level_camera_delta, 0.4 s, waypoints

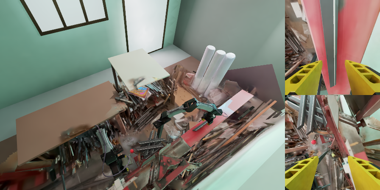R -132 1176 266, 48 87 12, 23 1 -97, 70. L 699 1309 718, 3 100 -9, 54 -9 -84, 52. Camera 1349, 0 76 65, 100 0 0

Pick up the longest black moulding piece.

R500500500500500500501 L498530501500500500501
